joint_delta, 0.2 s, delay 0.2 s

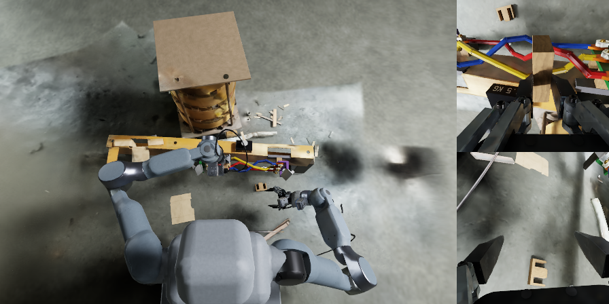R joints -83 34 27 93 -4 42 -56, 290 -255 222, 13 76 -64, 86 24 46, 86. L joints -15 -59 53 -105 22 -19 76, 443 -33 402, 17 -26 -95, 9 97 -24, 20. Camera 57 -22 1546, 36 -2 -93, -2 -100 1

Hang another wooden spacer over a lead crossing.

R477525495598162472632501 L423400604570505554567487
